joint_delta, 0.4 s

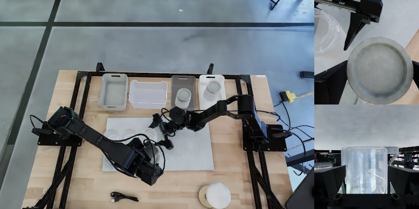R joints -5 123 54 48 -28 -10, -21 61 59, -37 87 -32, -92 -39 1, 74. L joints -27 112 95 -58 -27 -63, -128 46 135, 30 -39 -87, -78 -62 1, 72. Camera -301 17 1019, 43 1 -90, 3 -100 0

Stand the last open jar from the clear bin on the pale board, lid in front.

R499528503528497499505 L504516403618503504487
